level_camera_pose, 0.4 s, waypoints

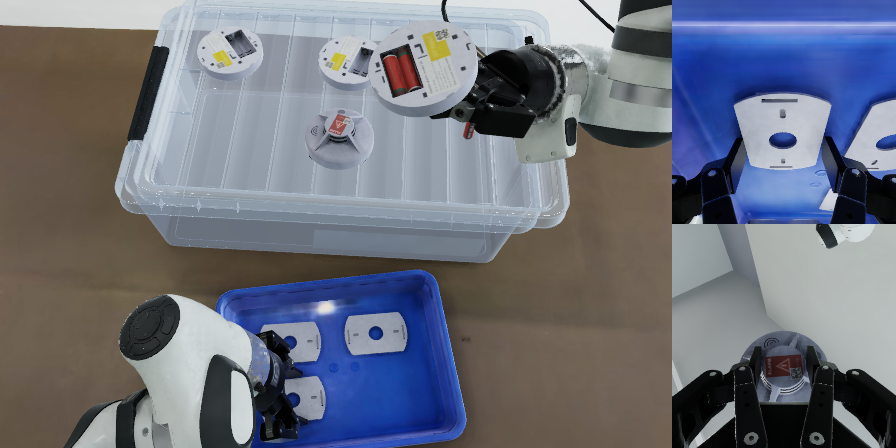R 79 457 405, -76 -45 -46, 57 -11 -82, 45. L -63 898 234, 36 93 4, -12 0 99, 66. Camera 910, -1 87 50, 100 1 0
R520614351424455454557489418045 L484725308536593504488500599066

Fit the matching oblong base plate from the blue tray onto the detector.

R520614351424455453557489418006 L484725308535594504488500599025
